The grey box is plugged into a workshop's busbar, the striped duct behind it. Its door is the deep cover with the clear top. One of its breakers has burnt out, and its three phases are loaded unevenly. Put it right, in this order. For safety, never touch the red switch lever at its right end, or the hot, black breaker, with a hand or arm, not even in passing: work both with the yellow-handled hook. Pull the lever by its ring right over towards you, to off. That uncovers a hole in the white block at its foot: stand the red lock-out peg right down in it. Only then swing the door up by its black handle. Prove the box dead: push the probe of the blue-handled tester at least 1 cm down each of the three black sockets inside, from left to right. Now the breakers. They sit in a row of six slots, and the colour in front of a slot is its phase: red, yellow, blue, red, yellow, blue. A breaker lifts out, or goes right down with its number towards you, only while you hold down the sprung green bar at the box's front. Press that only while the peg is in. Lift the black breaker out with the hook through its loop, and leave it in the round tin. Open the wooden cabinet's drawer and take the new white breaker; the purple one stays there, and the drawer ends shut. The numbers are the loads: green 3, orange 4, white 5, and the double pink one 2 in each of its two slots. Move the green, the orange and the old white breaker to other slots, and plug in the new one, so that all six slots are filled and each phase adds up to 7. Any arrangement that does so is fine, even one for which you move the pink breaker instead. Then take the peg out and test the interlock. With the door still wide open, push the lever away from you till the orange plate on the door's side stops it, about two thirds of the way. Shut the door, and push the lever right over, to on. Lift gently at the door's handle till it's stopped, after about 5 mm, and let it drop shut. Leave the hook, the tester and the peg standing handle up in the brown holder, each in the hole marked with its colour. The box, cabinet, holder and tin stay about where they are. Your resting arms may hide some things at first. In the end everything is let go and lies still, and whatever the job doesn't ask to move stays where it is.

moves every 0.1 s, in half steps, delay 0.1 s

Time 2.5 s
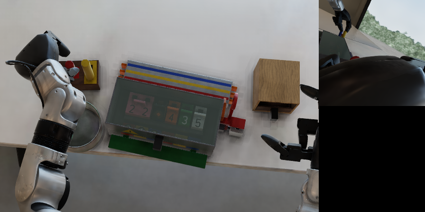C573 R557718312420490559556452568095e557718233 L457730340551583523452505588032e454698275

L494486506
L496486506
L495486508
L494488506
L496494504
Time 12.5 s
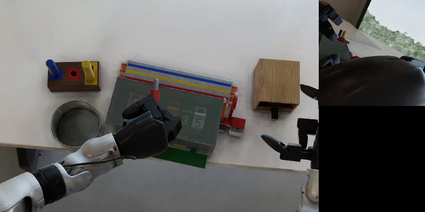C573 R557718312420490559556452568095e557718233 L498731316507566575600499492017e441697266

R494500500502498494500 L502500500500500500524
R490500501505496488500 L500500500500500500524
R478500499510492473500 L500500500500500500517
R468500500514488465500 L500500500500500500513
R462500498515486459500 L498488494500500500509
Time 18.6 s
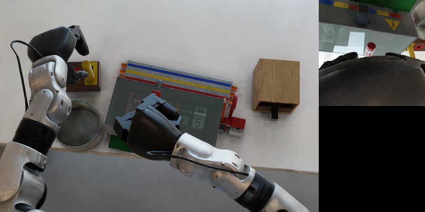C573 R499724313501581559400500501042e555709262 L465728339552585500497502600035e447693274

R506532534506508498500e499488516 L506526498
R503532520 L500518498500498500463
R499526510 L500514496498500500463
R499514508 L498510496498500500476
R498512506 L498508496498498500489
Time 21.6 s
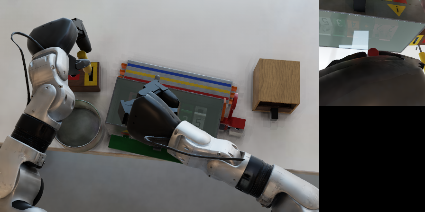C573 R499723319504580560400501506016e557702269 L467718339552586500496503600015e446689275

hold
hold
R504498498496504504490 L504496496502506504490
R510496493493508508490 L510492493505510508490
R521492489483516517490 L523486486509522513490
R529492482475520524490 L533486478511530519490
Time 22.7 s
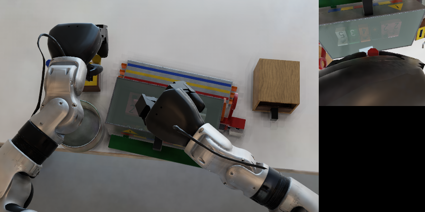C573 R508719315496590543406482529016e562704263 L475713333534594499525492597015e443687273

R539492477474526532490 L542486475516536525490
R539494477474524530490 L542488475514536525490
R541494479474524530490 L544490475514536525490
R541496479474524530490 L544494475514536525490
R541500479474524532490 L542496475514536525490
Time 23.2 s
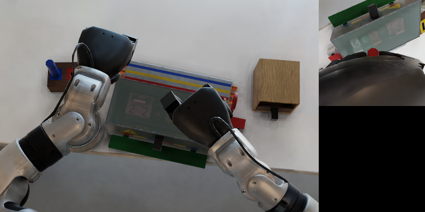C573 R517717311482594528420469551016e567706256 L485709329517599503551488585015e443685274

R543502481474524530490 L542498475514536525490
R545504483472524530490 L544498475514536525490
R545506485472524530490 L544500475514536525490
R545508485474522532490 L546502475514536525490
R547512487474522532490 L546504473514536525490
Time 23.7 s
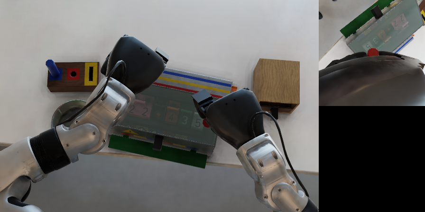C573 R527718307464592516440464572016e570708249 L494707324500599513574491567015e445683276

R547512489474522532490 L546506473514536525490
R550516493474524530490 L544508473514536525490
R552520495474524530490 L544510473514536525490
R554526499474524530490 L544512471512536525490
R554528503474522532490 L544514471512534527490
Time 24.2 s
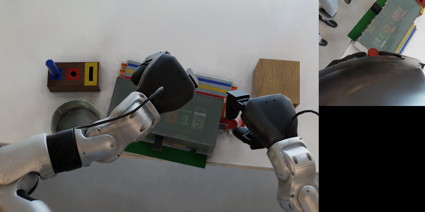C573 R538720306446584509463467587016e572708242 L504708319487596526590501544015e449681279

R555532506474522532490 L544516471512534527490
R555536508472522534490 L544518471512534525490
R555540514472522534490 L542522469512536525490
R555544516474522532490 L542522469512536525490
R543536515480516525490 L542524469512534527490
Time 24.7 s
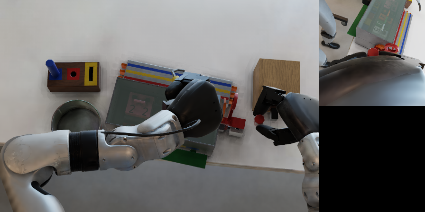C573 R550726309429570507487478597016e572708241 L514710312478589540597515519015e455681282

R531530512483512521490 L542526469512534527490
R514518503491504513490 L538530471512532525490
R506512498494500506490 L534530472512530523490
R500506494 L523524480507520518490
R498504494 L519520483505516514490
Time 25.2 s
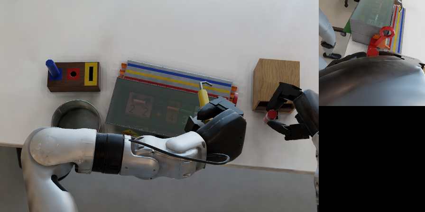C573 R555730312423563507497485599016e572708244 L523715305475580555595532496015e463680285

R498502494 L517520485505514512490
R498502494 L517518485505514512490
R498502496 L513516487503512510490
R498504496 L511514489503510510490
R498504496 L507510492500506506490
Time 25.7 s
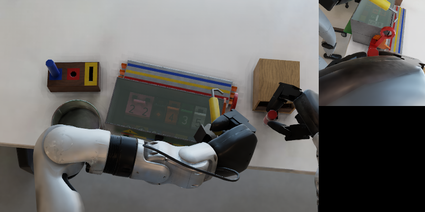C573 R555730312422562506496485599016e572708244 L527718303475575561591540488015e467681286

R500504498 L508510493500506506490
L509512491500508506490
L511514489502510506490
L507510492500506504490
L504506496
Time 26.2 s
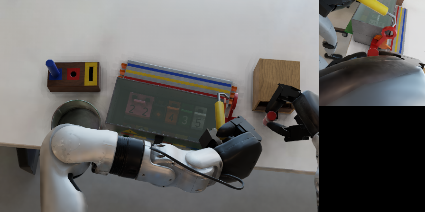C573 R555731311422562506496486599016e572708244 L528719301476573564588544483015e470681286

L502504496
L502506496
L502506496
L502506496
L500504498
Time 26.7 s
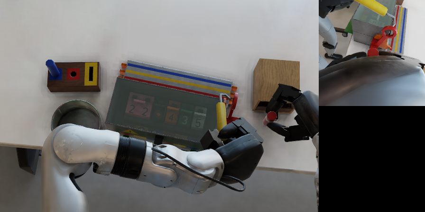C573 R555731311422562506496486599016e572708244 L529720301476573564588545483015e470681286

L500504498
L500504498
hold
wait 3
L504502498500500502490
L510502497500500504490
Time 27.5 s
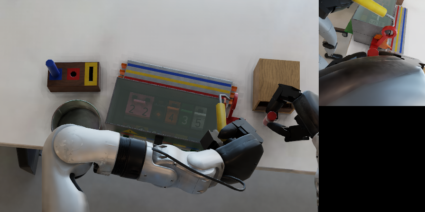C573 R555731311422562506496486599016e572708244 L529720301475573564588545483015e471681286

L518504495502498506490
L522502495502498506490
L522502495
L518502495
L509496485500496502490
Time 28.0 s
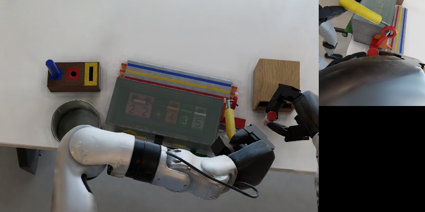C573 R555731311422562506496486599016e572708244 L534721298473572564586548482015e476682286

L502490476496494500490
L495488460492494501490
L497484448490494501490
L494490444488494501490
L495496448488494501490
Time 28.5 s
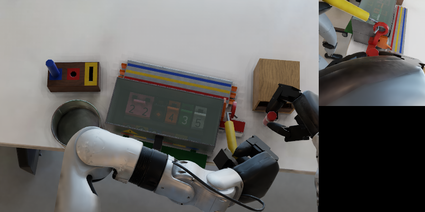C573 R555731311422562506496486599016e572708244 L533720291469574559586549484015e478683285

L496500462490496501490
L496502470494496500490
L496502474494496498490
L496504476494496498490
L499502484
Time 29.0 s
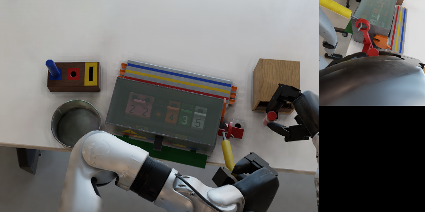C573 R555731311422562506496486599016e572708244 L532720283466578553586549484015e480686284

L499502488
L499504486500500500490
L499506484
L499504486498500500490
L499504488
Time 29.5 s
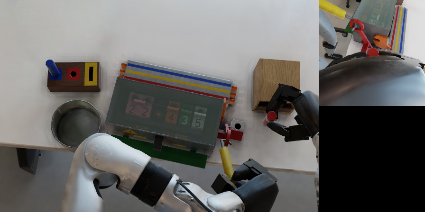C573 R555731311422562506496486599016e572708244 L532721281465579551586549484015e481687284

L499502492
L500502494
L500500496
L500500496
L500500496
L500500496
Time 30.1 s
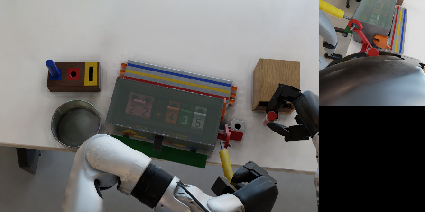C573 R555731311422562506496486599016e572708244 L532722280464579550586549484015e481688284

hold
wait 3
L500498502
L500494504
L501490508
L501486510
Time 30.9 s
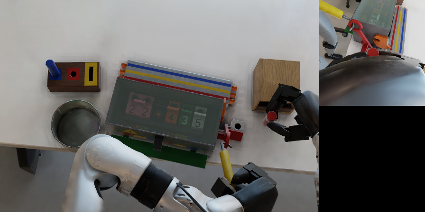C573 R555731311422562506496486599016e572708244 L532722280465579550586549484015e481688284

L495484512
L491486511
R484500501 L481484511
R470500502 L477484512
R450498505498498502490 L469478512500500498490
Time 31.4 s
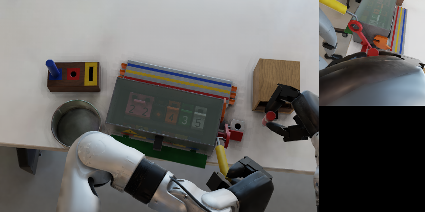C573 R554731311422562506496486599016e571708244 L529719282464579550586549484015e477686284

R438500506 L467474512
R446508503 L463474520498494494490
R460518501498498500490 L464476526495488492490
R480520501 L458478539493480486490
R490522501 L453478547493474482490
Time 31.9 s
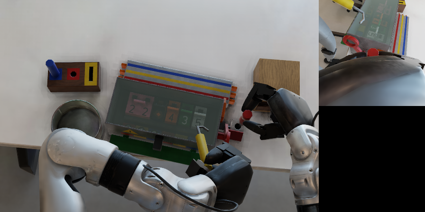C573 R543732312421561504495487599016e568711245 L520715287464581546588546489015e467684285

R496514500 L468484534495482488490
R496508500 L470484532495482484490
R496504498 L461482543493474480490
R496504498 L464484536493478486490
R496502498 L468484534493478482490
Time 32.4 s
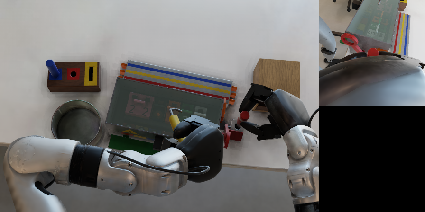C573 R543734312421561504495487599016e567711246 L510713296464586536593536505015e455683282

R496502498 L463484542493472480490
L449484551490462477490
L453482551490462475490
L455484549490460475490
L457482549492462474490
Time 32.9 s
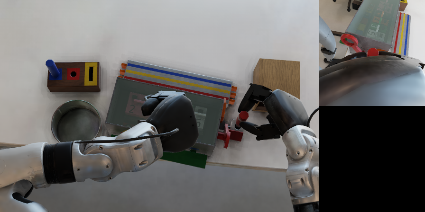C573 R542734312421561504494487599016e567712246 L501711304470593521594524525015e446682277

L457484549492460474490
L457486547492460472490
L459488547490460473490
L459488545490460473490
L461488545492460474490
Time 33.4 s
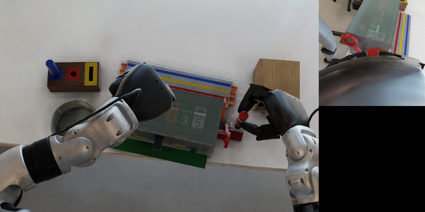C573 R542734312421561504494487599016e567712246 L492710313483598506586511549015e441683273

L461488543492460474490
L461490543492460474490
L459490543492458474490
L461492543492458474490
L463494541492460472490
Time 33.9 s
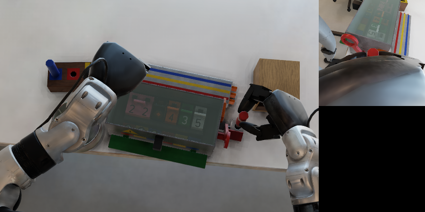C573 R542734312421561503494487599016e567712246 L484711321500600495569503572015e441685272

L464496538492460472490
L464496538492460472490
L466496538492460474490
L464498538492460474490
L464498536492458474490
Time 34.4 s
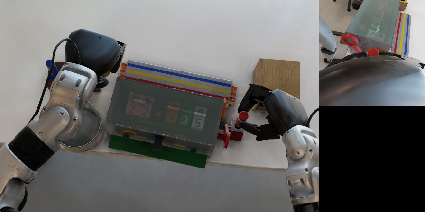C573 R542734312421561503494487599016e567712246 L477713328520597490546500589015e442687272

L464500536490458475490
L466502534490460475490
L466502534490460475490
L468500536494460474490
L470500534494462476490
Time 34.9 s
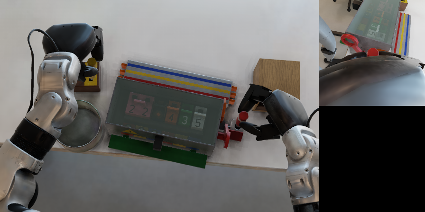C573 R542734312421561503494487599016e567712246 L471716334540591490518503598015e445689274

L478494525497472484490
L481494521499480488490
L487496517499486490490
L489500517499486490490
L491498515501488492490
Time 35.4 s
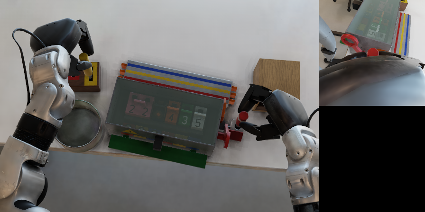C573 R542734312421561503494487599016e567712246 L468719338551586493501508600015e448690275

L493498512504492496490
L495498510504496498490
L497502508
L496498506
L498494506
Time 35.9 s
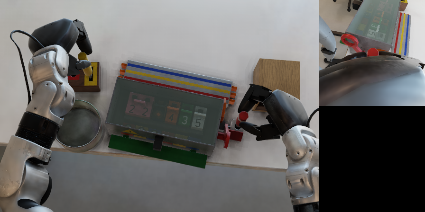C573 R542734312421561503494487599016e567712246 L467721339553585495497508600015e449691276

L498490506
L496490504
L498488504
L498490504
L500490504
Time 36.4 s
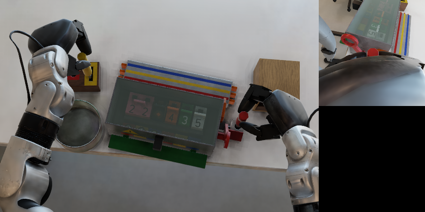C573 R542734312421561503494487599016e567712246 L466722339553584495496508600015e449691276

L500490504
L500492504
L500496502
hold
hold
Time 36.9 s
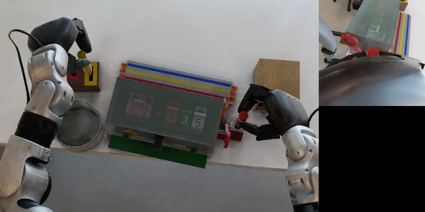C573 R542734312421561503494487599016e567712246 L467720340554584496497507600015e449691276

hold
R500504502 L500502500
R500506502 L502506498502498502490
R502510502500500498490 L502508496
R502508502 L504512494502500504490
R502506502 L502512496
R502504502 L500510498
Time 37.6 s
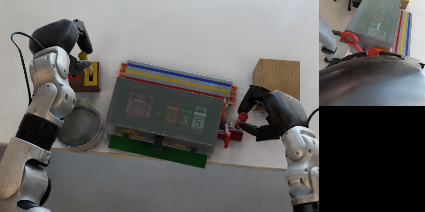C573 R543736312421561503494488599016e566712246 L467721339553585497496505600015e449692276

R500506502 L498512498
R500508502 L500516498
R500510502 L500520498
R500508502 L498520498
R500508502 L496522498
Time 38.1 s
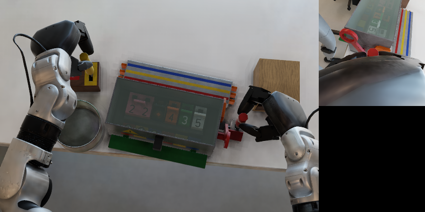C573 R543737312421561503494488599016e566712246 L467723339553585498496505600015e449693275

R500508502 L498524498
R500510502 L498528498
R500510502 L498532498
R500512502 L496538498
R500512500 L496544494494498502490
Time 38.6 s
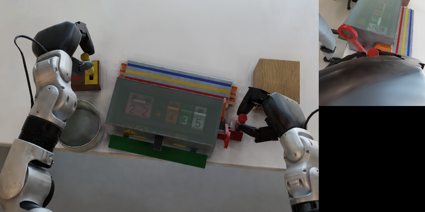C573 R543739312421561503494487599016e566712246 L468724340553585500497502600015e450694275

R500508500 L493546490492496505490
R500510500 L489550485488496505490
R500514502 L489554481486496505490
R500516502 L489552479484496503490
R500516500 L491544481486496503490
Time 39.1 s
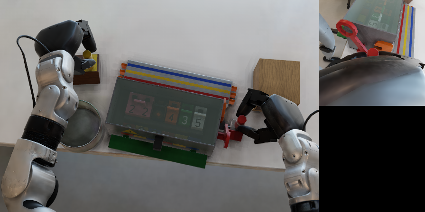C573 R543742312421561504495487599016e565712246 L468727341553585501497501600015e451694276

R500512500 L495522490494498502490
R500508502 L498512494
R500506502 L498510494
L498510494
L500506496
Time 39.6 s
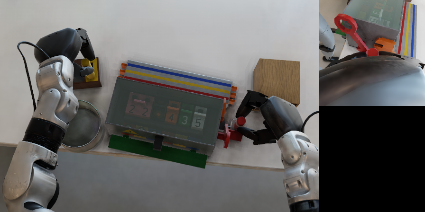C573 R543744312421561504494487599016e565713246 L467731340553585499495504600015e451696275

L500506496
L500506496
L500504498
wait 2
R500500500500500500524 L500502498498500500526
R500500500500500500524 L500502498498500500526
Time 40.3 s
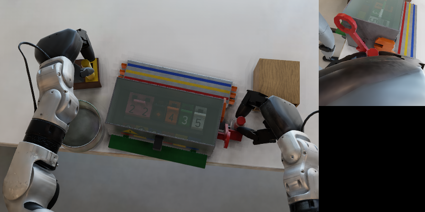C573 R543744313421561503494487599016e565713246 L467731340552585499496504600015e451696275

R500498500500500500518 L500502500498500500520
R502496500500502500513 L498496504502500500514
R510484499500500500510 L494482504502500500510
R520474499500500500508 L490466505504502500507
R528462494502500498506 L482454505504500498506
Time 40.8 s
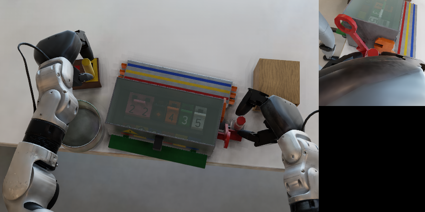C573 R544743313422562503494488599030e566712246 L466732339552586497495507600030e451696275

R527454490502498498506 L478446505504498496506
R511448481505492492506 L468454508503490492507
R496446474509488485505 L461466511505484488506
R482442467515482479506 L450480509507476480508
R478440467518480471506 L440488508508470475507
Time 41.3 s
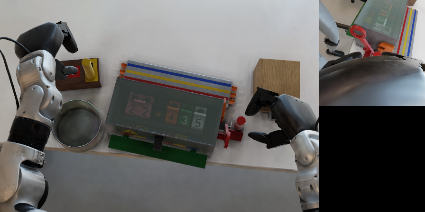C573 R546733309427568501487485598031e570710243 L459724340554584502489505599032e447693274

R474444472520476469506 L436510502508466473507
R470452476520476467505 L434526498510466471506
R469464480518474469506 L446530497508472475506
R465470486518474469506 L460526501509480481505
R463476492520474469506 L478514501505488488505
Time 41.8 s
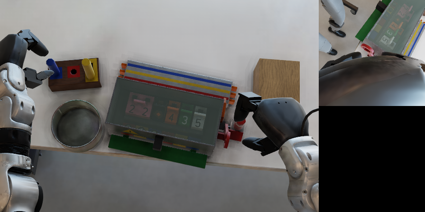C573 R540722304444583500464476590033e573707242 L445729340565574519467504594035e445695271

R464482494520474467505 L490506501504494494505
R464490498520474467506 L498500500502498496505
R462496500520474467506 L500498502502500498505
R458502501520474469506 L502498502500500498505
R458506501520474469505 L502498500500500498505
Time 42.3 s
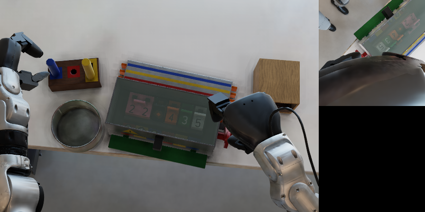C573 R531718304465594504440474576034e573705248 L443730340566572523464503593035e445696271

R454512501520474469505 L502496502502500498505
R454516503520474469505 L502496502
R454520501520474469505
R454522499520474469505
R452524495522472471505
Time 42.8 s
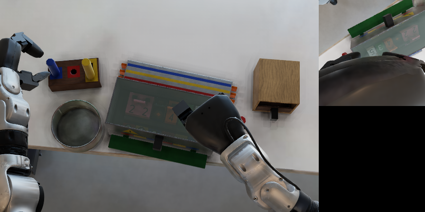C573 R521720304485598514420480556035e570705254 L444730340567571523464503593035e445696271

R450526495522472471505
R447526489524474470505
R449524487524476472505
R467518490517484481505
R475514492513486483505
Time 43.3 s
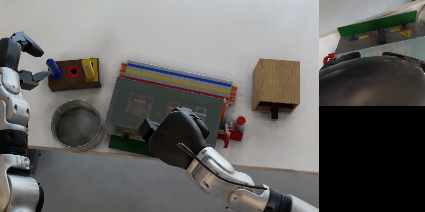C573 R509725302500596529407490536035e564707258 L444730340567571523464503593035e445696271

R475512490511488485505
R473512490511488487505
R479510491509490489500
R484508493509492491500
R488502497506496496500
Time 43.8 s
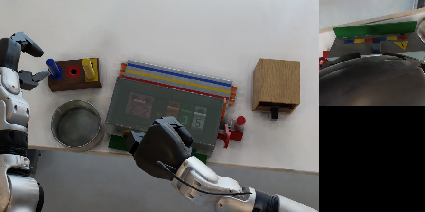C573 R504728300507593536404497526035e561708260 L444730340567571523464503593035e445696271

R488502497506496496500
R488502497506496496500
R486504495506494494500
R488504495506494494500
R492502497504498496500
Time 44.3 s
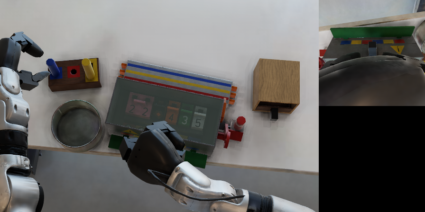C573 R502729299509591540402500522035e559709260 L444730340567571523464503593035e445696271

R496500498
hold
hold
hold
hold
